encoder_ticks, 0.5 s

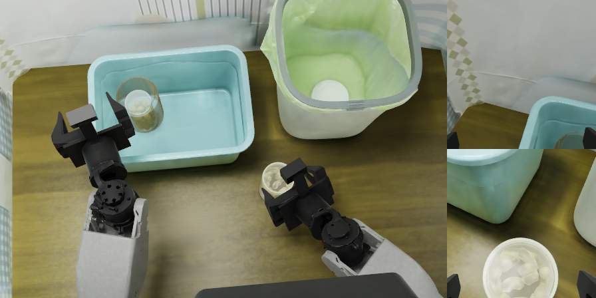R joints 17 -34 29 130 -32 -44 -21, 392 -74 155, 68 35 -64, 46 -89 0, 84. L joints -14 12 -5 -128 21 37 -35, 522 282 294, 91 30 -29, 31 -95 -1, 87. Camera 153 64 1273, 27 -2 -96, -8 -100 0
2240,1657,2381,3522,1679,1547,1806,84,1892,2182,1995,588,2286,2473,1654,87

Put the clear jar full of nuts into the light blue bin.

2222,1633,2403,3522,1646,1564,1774,83,1811,2232,2087,552,2334,2441,1720,88
